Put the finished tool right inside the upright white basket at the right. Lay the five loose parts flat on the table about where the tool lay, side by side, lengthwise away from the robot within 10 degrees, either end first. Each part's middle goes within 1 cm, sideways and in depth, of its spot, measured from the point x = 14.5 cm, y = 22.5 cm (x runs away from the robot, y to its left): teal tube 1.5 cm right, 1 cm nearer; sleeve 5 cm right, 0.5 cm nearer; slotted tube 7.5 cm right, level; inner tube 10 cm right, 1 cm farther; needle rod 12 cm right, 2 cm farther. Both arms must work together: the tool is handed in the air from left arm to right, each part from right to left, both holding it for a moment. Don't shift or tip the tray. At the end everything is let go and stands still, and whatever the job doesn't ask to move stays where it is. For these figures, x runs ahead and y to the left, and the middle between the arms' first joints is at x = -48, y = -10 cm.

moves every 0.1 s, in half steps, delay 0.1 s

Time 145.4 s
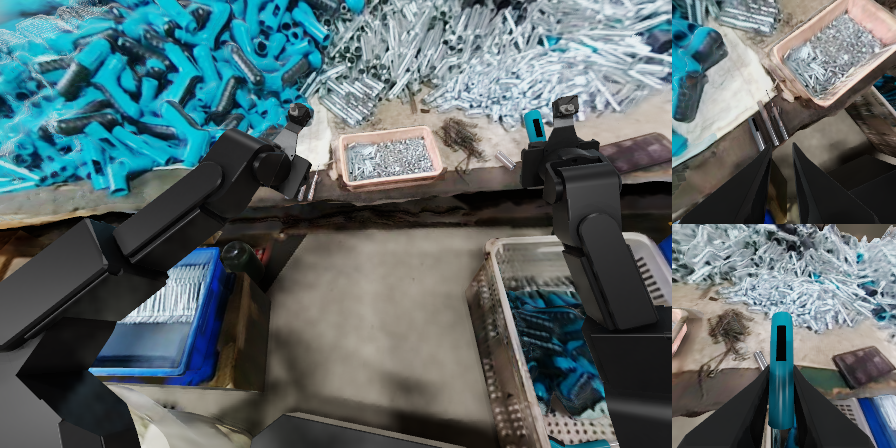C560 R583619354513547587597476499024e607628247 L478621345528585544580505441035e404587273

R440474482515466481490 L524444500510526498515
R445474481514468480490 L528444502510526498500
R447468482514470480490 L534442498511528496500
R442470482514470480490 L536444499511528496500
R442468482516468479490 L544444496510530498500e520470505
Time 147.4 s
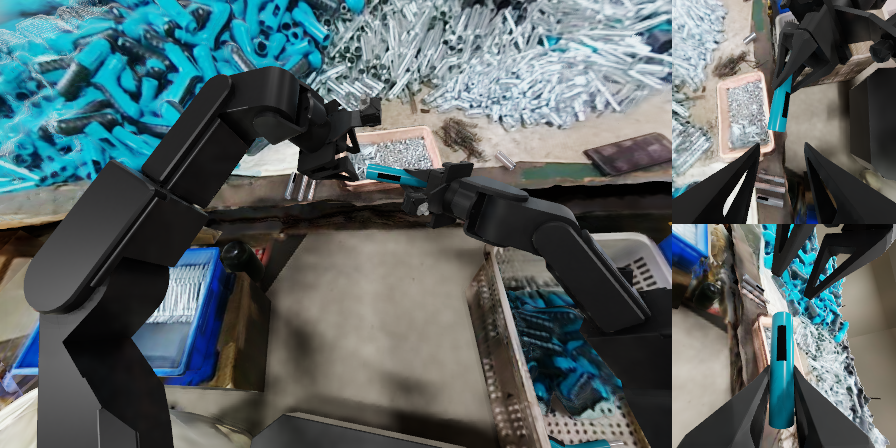C560 R521615337437535569518420558024e606614252 L504606337554583509491517402050e426578281

R481476502509490491490 L528514502504508500500
R478474501509490491490 L534516498501508498500
R481466502509494495490 L533502495501506498500
R494472504508498497490 L528492497503506497500
R499476506505500498490 L525492498505506498500
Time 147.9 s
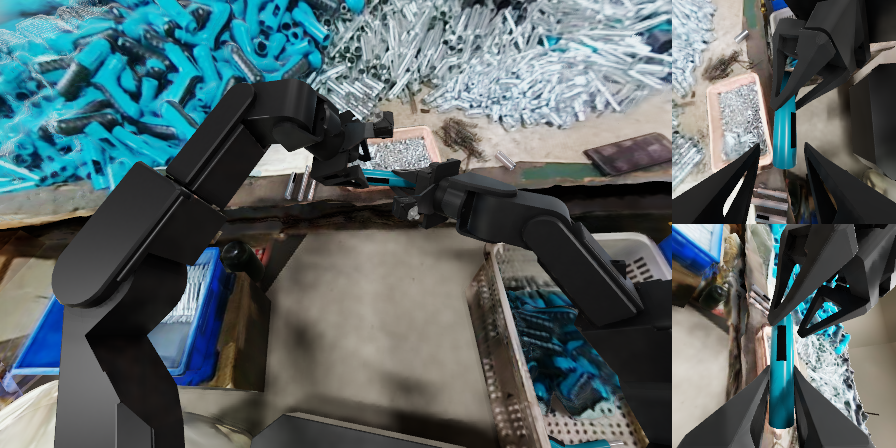C560 R518615337433536565511419557024e604611254 L507613338554584508487517402050e430581283

R499476506505500498490 L526494496503506497500
R499474506505500498490 L528492495503506497500
R498474504507500499490 L526486496503504497500
R497480503 L524486496502504495500
R496492500 L526490496504506495500
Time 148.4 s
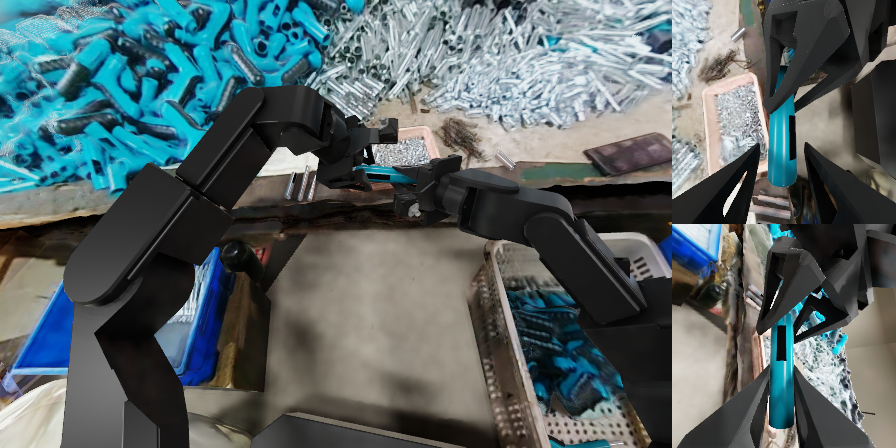C560 R518613337434536566511418556024e604610254 L509615338554584507486517402050e432582284

R496494498 L524490496503506497500
R498494499 L522482495
L520476494
L518476495
L518476495
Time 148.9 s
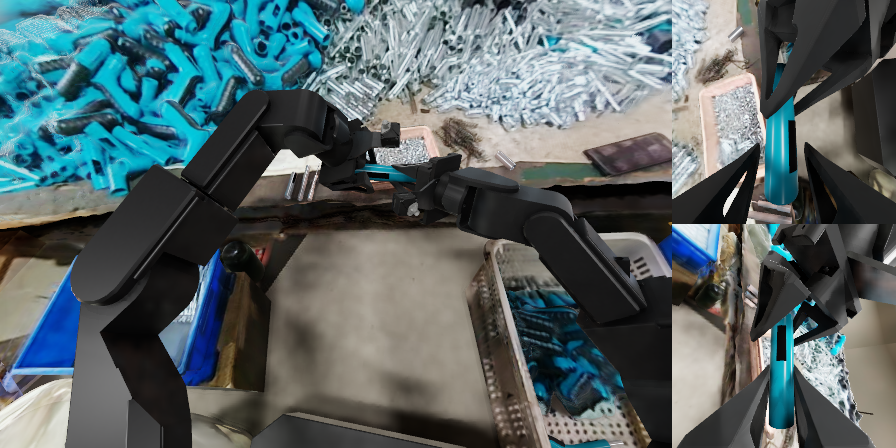C560 R518612337434535566511417555024e604610254 L509617338553584507485517403050e433583284

L518476495
L515478496
L510484498
L502486501
L502490501
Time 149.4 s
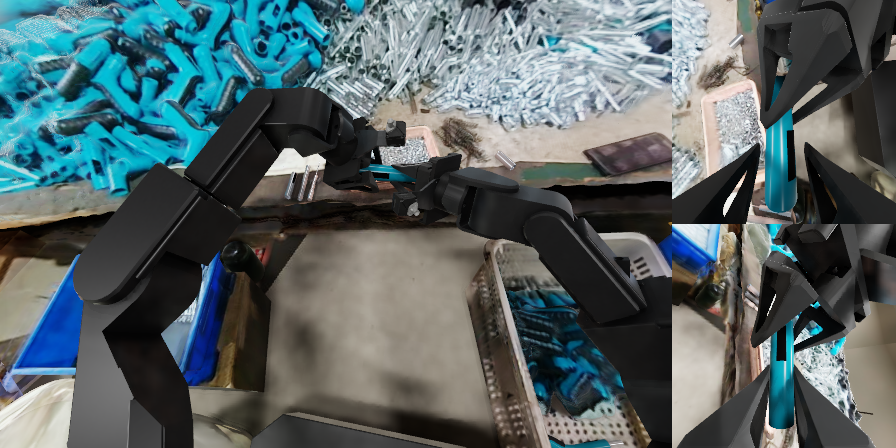C560 R518612337434535566511417555024e604610254 L511615338555583507484518403050e433582284

L502496501
hold
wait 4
L500496500499498502500
L499492502
L499492502501498503500
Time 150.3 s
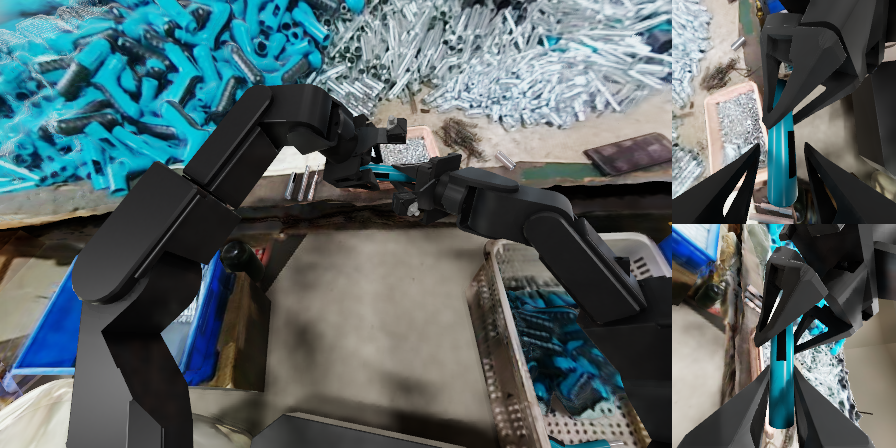C560 R518612337434535566511417555024e604610254 L512613338555583507484519403050e434581284

L498498504
L497504501
L500508500
L498508499499498502460
L498508499499498502460
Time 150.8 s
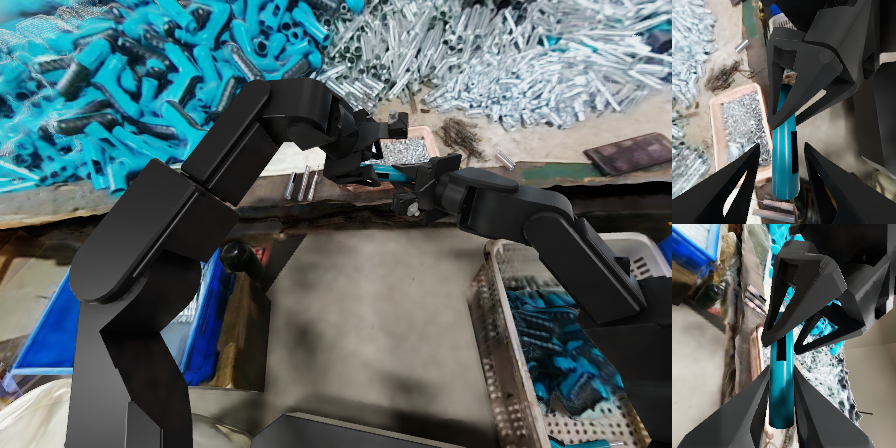C560 R518612337434535566511417555024e604610254 L512612338555583508485519403035e434580284

L496508498498500504465
R497500497 L496508500498500504474
L497506501501498503474
L498506504501498503474
L497506501
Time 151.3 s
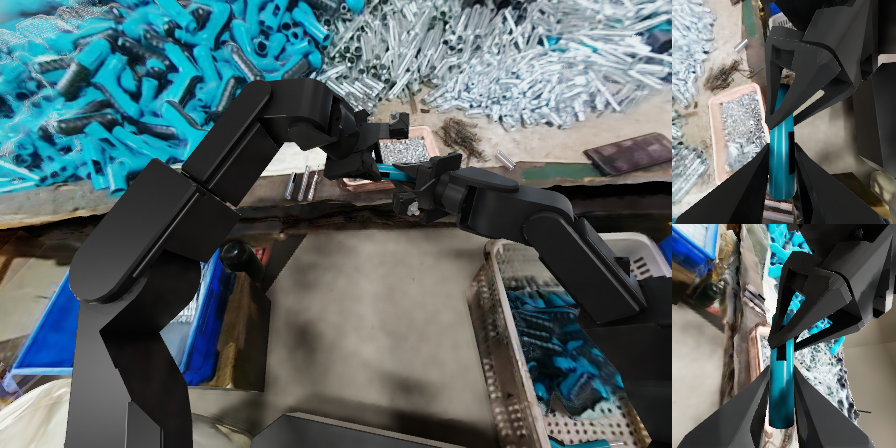C560 R518612338434535567511417554024e604610254 L512612338554584508485519403026e434580284

L497504503
R500500500500500500525 L497504501
R498500499500500500525 L497504501
R500500500500500500521
L501496498
hold
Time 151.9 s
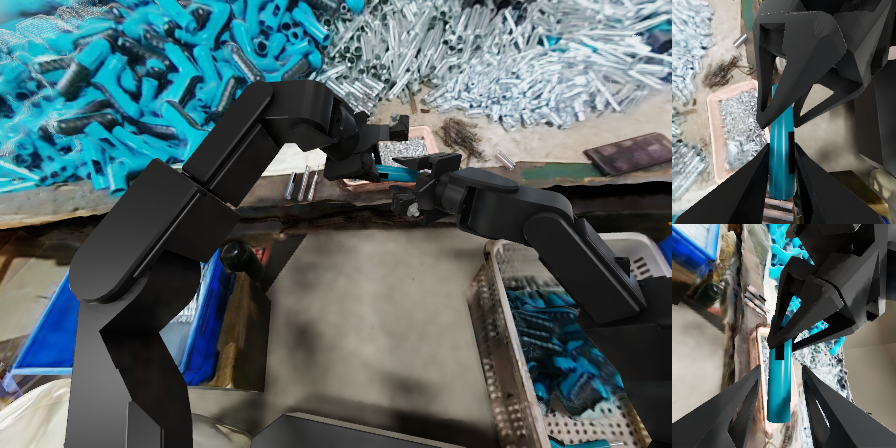C560 R518612337434535566510417554046e604610254 L511613338553585508485519403026e434580284

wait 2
R510496493
R518490484
R539484472497502501500 L484496501
R562478469497506503500 L465492504
R571482488492514507500 L438492511497488497490
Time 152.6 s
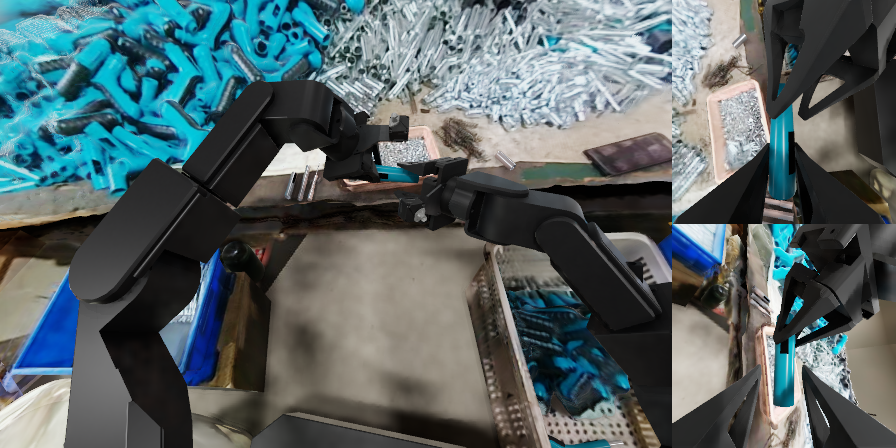C560 R523611333434537566511419557046e607610252 L510613338553585507484519403026e432580283

R564494505485518513500 L417492517497476497490
R536502508490510508500 L441494508501484498490
R542510519488514508492 L465500499499482497490
R557518530482520511492 L476502500496474498490
R568518535480522515495 L460508497498472499490
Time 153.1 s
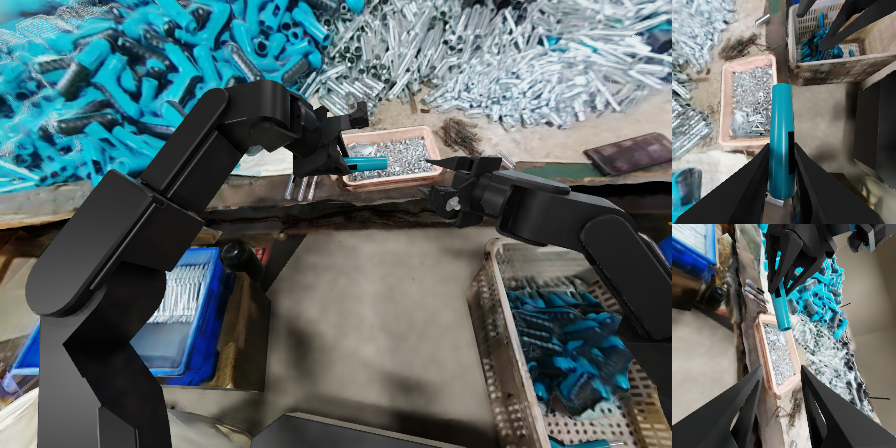C560 R531609334438539568523426563039e612609248 L498612341553583517506516401026e420581280

R572522535478524514500 L446510504496466498490
R569524536478524514500 L447512500496468498490
R566524534478524514500 L457516498496470498490
R567524532478524514500 L457520498496470500490
R567524532478524514500 L454524499496468500490
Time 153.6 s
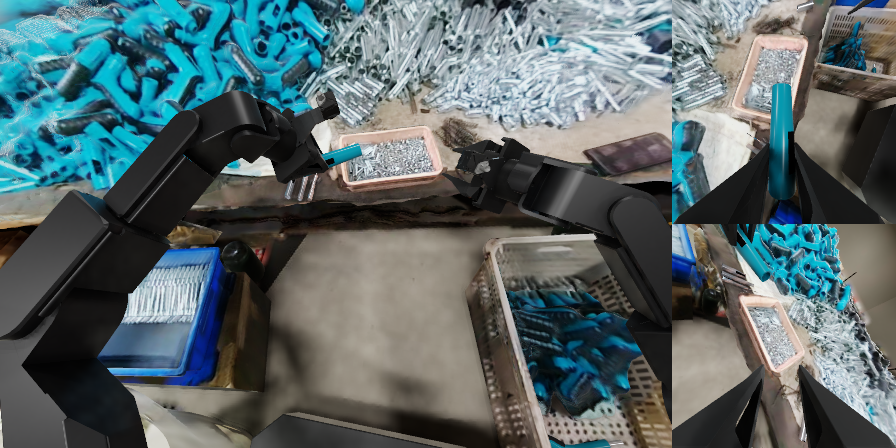C560 R543611341445544571542442569039e613610247 L486612345548582532539512409026e409582275

R568524533478524514500e502518496 L453526501496468500490
R569524531477524516500e501516498 L454526499494468499490
R560524532478522519500 L456524500494468499490
R554528531480520515500 L454524499495468502490
R552524530480520515500 L453524501495468502490
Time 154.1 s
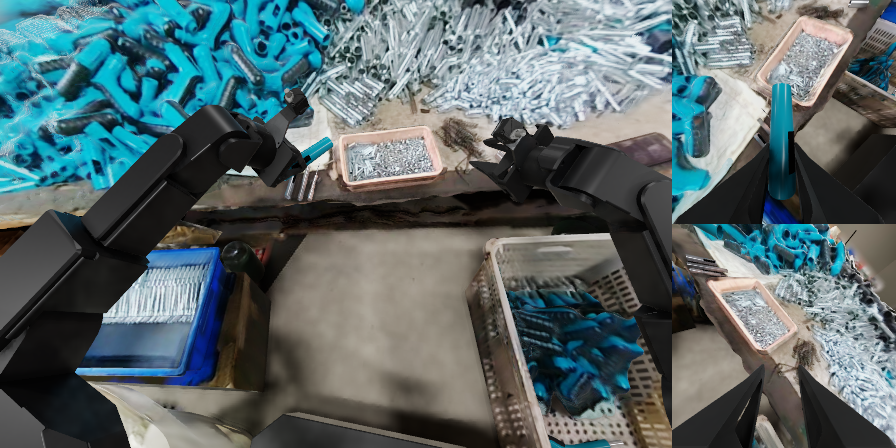C560 R558614347452550572561460568039e613611247 L474614347538582543567508426026e401584271

R549520531478520514500 L453524501494468499490e479516488
R548518530477520516500 L453522503494466499490e481516489
R549508533482522516500 L455520502495468496490
R551506532483522514500 L457510502497468497490
R548510529480520515500 L454510503496466498490
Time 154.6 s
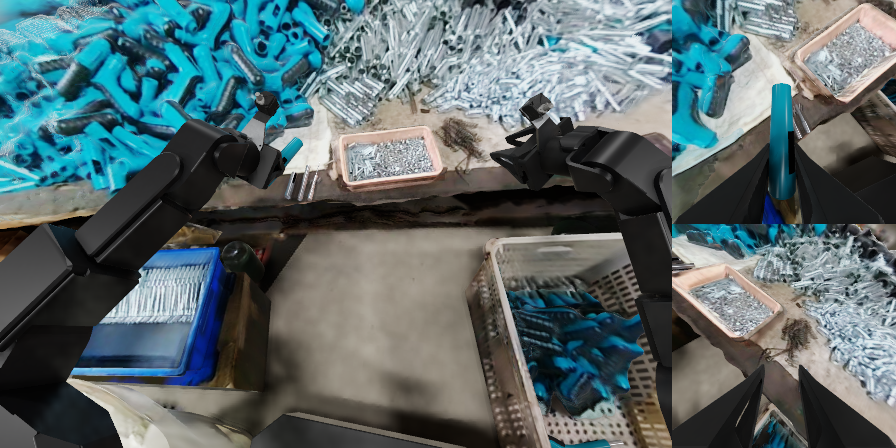C560 R570618353458558570575479562039e611609249 L463618349524583549587503452026e398586269

R549510531479520517500 L456512504496468498490
R549512531482522516500 L456516504495468498490
R543526526485518513500 L457528502496470498490
R531538519486512511500 L464538501496476500490
R524540515487510509500 L470546497495482502490
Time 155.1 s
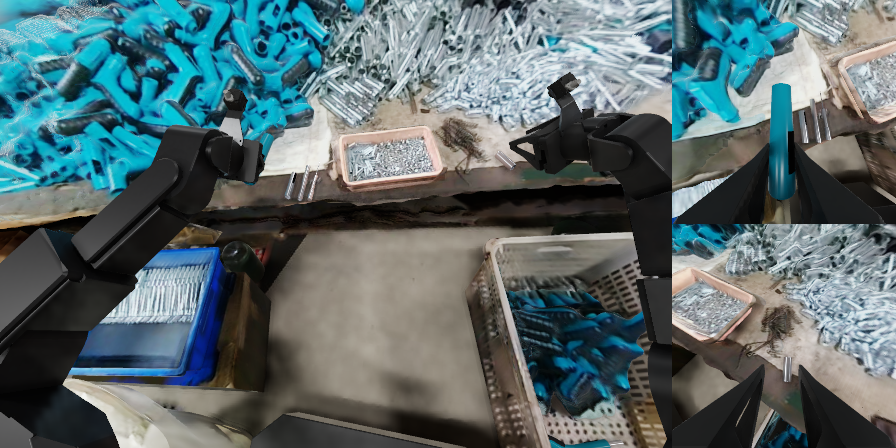C560 R580622359462564567585496552039e608606252 L453620351513584553598499478026e397586268

R513526510493508506500 L480534500497490503490
R506518505497504503500 L488530497
R499518502 L491530496
R502522501 L489534495
R500524500 L491532496
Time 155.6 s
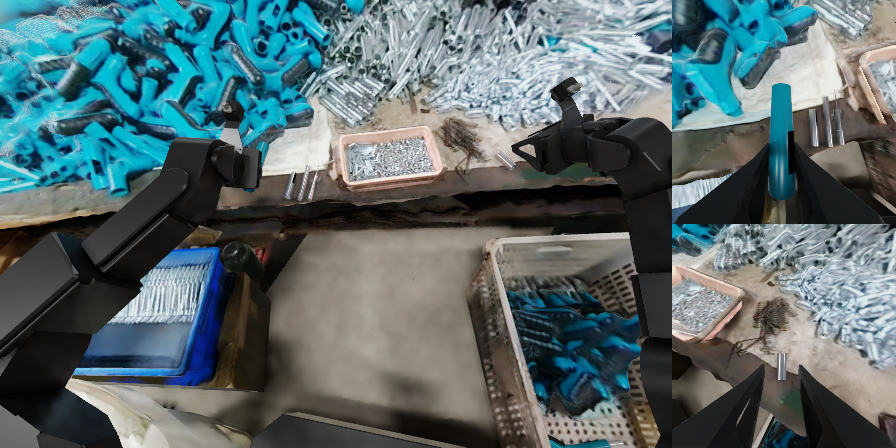C560 R582624360462564567587499550039e607606253 L452625351510584553598499482026e397589268

R500526500 L491528496497498501490
R500530500 L491528496
R500532500 L491528496
R501530498 L492522494
R503526499 L492516494
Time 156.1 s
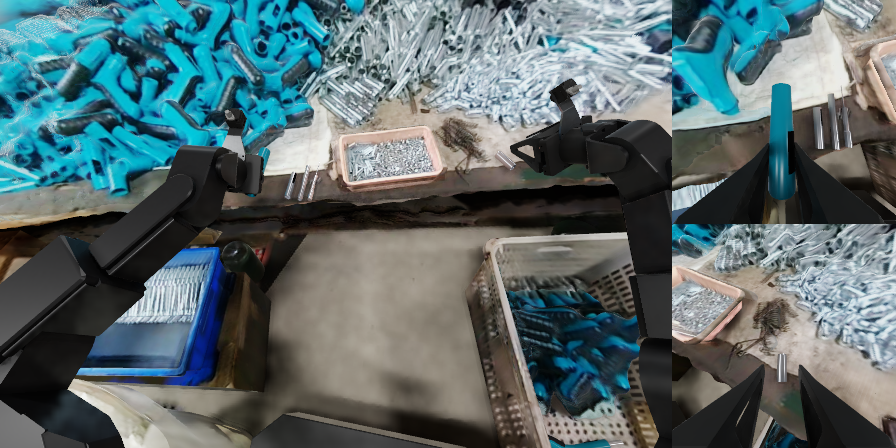C560 R581625360462564567587499550039e607607252 L451629351510585552598499483026e396590268

R503524499 L494512495
R503522499 L493512497
R503522499 L493514497
R503522499 L493512497
R502518501 L496508498
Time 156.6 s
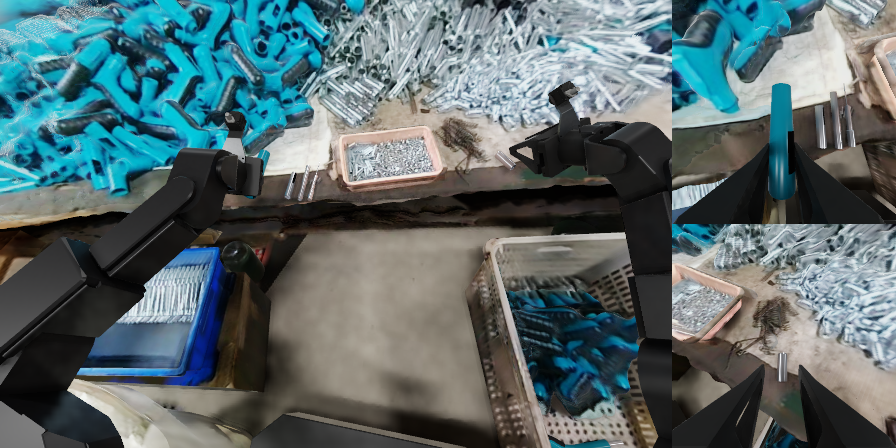C560 R581627360462564567587499550039e607608252 L450630351510585552599499483026e396591268

R502508501
hold
R496502500
hold
hold
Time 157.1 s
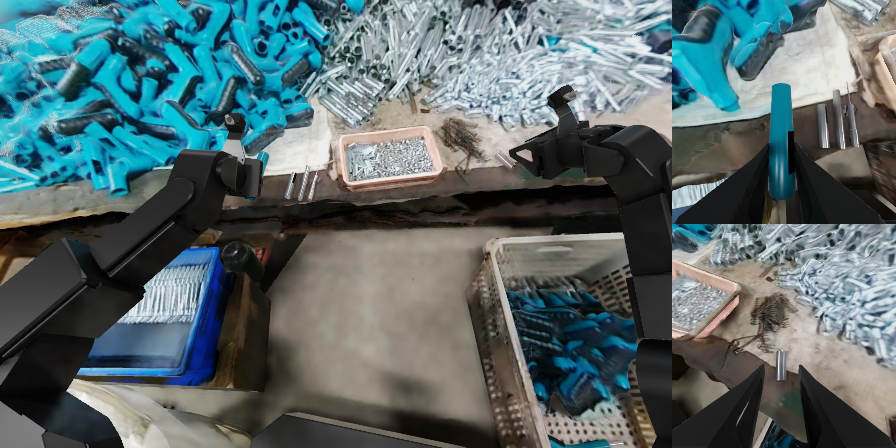C560 R582628360462565566587500550039e606608252 L450630351509585552599499483026e396591268

hold
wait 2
R500514500500502500500 L500508500
R500528500 L500518500
R496540498 L501524498
R499538497 L501526498
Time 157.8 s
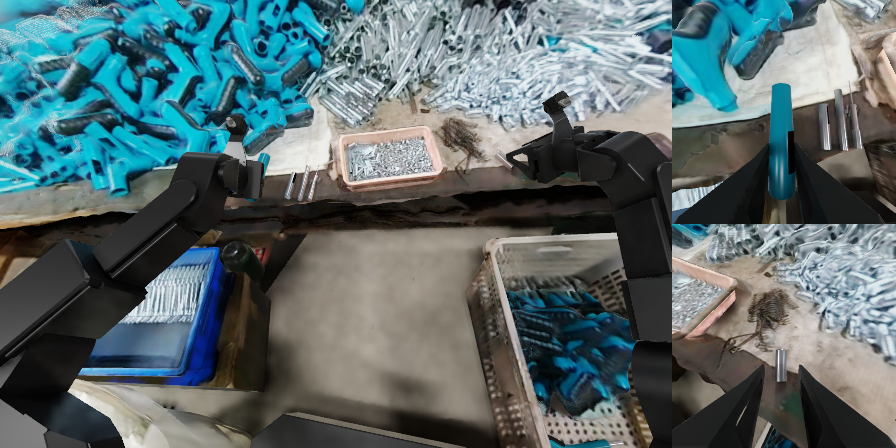C560 R582633361463565567587500549039e606611252 L450633351509585552599499483026e396592268

R501530498500500500500 L498522499
R501530498 L498522499
R503524499 L498516499
R503522497 L496514498
R503518499 L498510499
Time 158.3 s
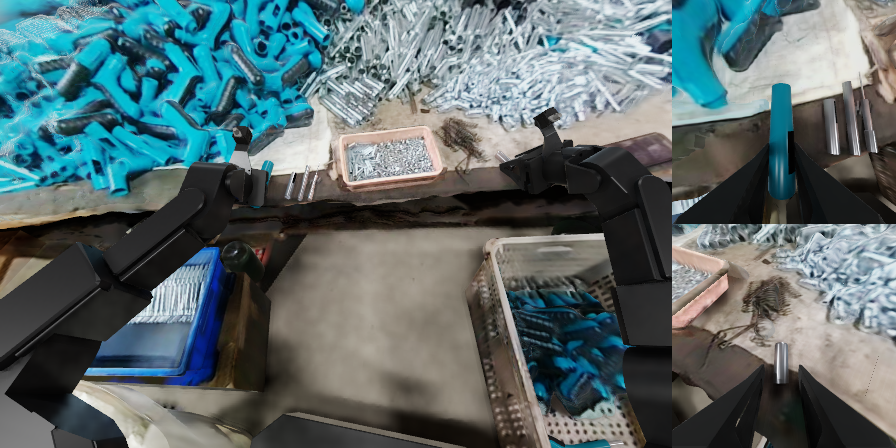C560 R581640361462564567587501549039e606614252 L451638351510585552598500483026e396594269

R503516499 L496508500
R503516497 L496506500
R503516497 L496506498
R503516497 L496506498
R503516497 L496506498
R503516497498502499461 L496506498497498501514
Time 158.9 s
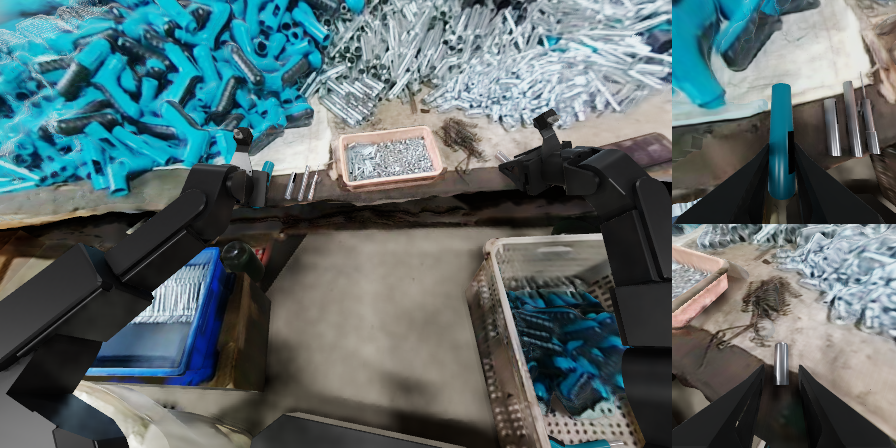C560 R581640361462563568587500549039e606614252 L451638351510585552598500483026e396595269

R503516497498502499461 L496506498497498501514
R504514495496500498477 L496506498500498500512
R507516494496500498485 L499496502
R508514497496502498485 L499494502
R508514497496502498485 L502494501
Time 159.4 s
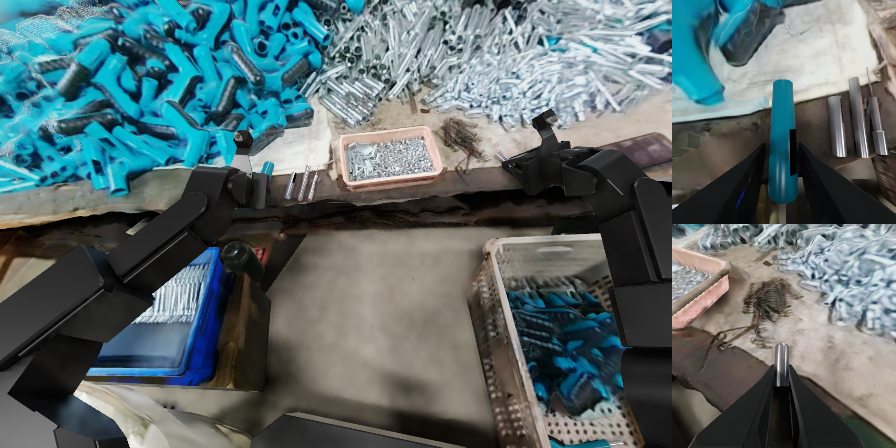C560 R581640361462563568587500549016e606614252 L450640351509585552599500484038e396594268

R506514496 L502494501
R506494496 L501476503
R506476496 L502458501
R502434496502498501490 L505424502503502499500
R496394498506498501490 L509396504504506500500
R476372496517490497490 L527392503509516500500
R453356492529478494490 L543404498508526501500
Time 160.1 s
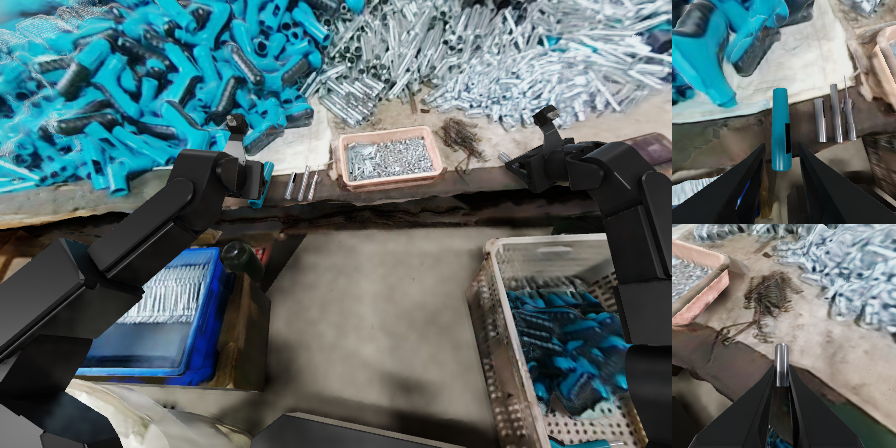C560 R580633359464567565587498550016e607612252 L452625349511585551597501478038e396589268

R441394484533472491490 L550438492506530501500
R444432479533474491490e514510489 L561452492509532500500
R445452475530474487490e515518487 L566466490506536501500
R440462473530472492490 L569464488506536501500
R442460473528472491490 L566458490509534500500
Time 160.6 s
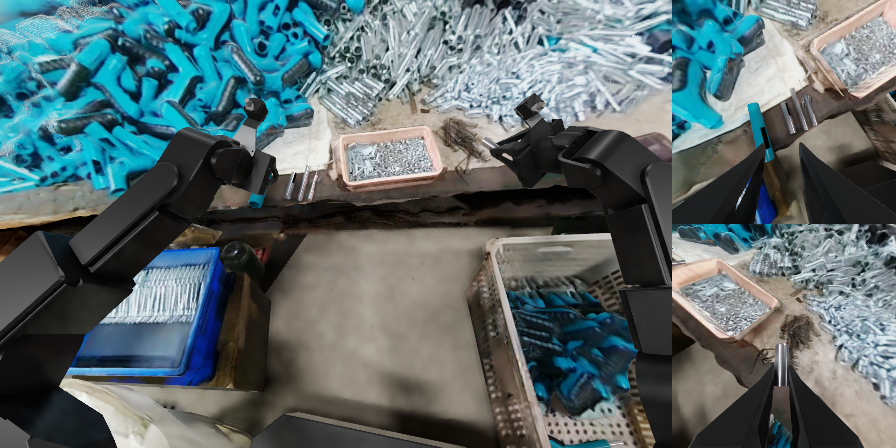C560 R564622355454556569571477567016e608612251 L463618345523585548586505450038e397585268

R444456472529472489490 L564458490509536500500
R444458474529474489490 L561460491507534499500
R443468472527474488490 L563458491507532499500
R441470471527472488490 L563458491506534501500
R441468471527472488490 L564460490506534501500
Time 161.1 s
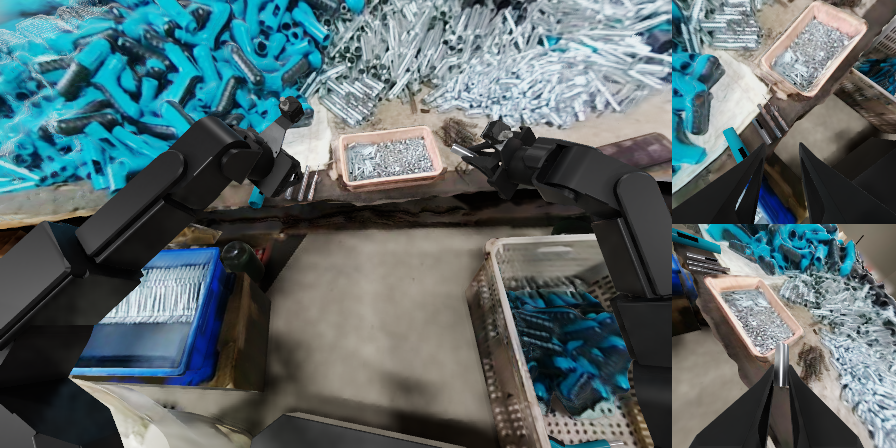C560 R550619349443547568550455574016e608613250 L477613341535584541565509425038e401584270

R441466471527472488490 L561460492507532499500
R434466470527472488490 L561460491507534499500
R432464471527472488490 L561458492507534499500
R425462468526468490490 L561458491507532499500
R418460467527468488490 L561458491507532499500
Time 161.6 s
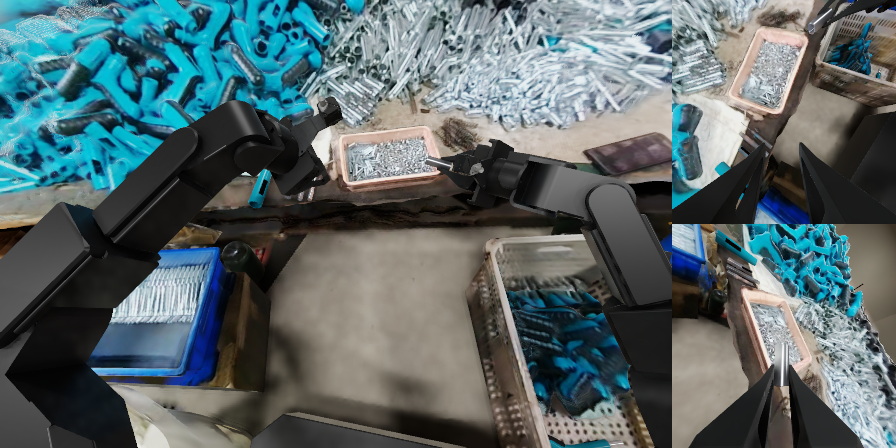C560 R537618344434541563527435571016e607613251 L490609337545584531539513409038e408581274

R422458469527470488490 L562460489506534501500e548470515
R423452467529468489490e481486518 L563464491506532501500e553468518
R425450468529470489490e479484517 L562472495508530501500
R434452472522476495490 L556504502502522501500
R453454478520482496490 L546524510500512500500
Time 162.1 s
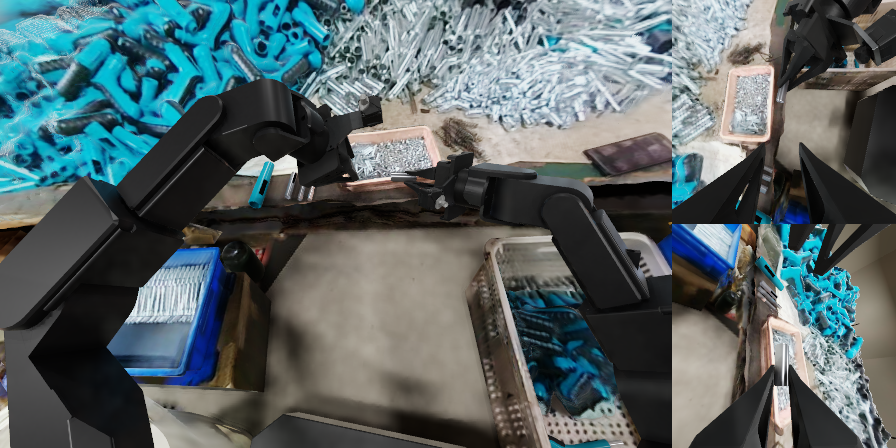C560 R521617338425539554504422562016e604613254 L503603334552583521511518402038e417578278

R469458486517486497490 L537532510500510500500
R477462487512490499490 L524530506499506502500
R483462490508494501490 L521524507
R484462491506496501490 L523518504501504503500
R486462492506496501490 L524524504
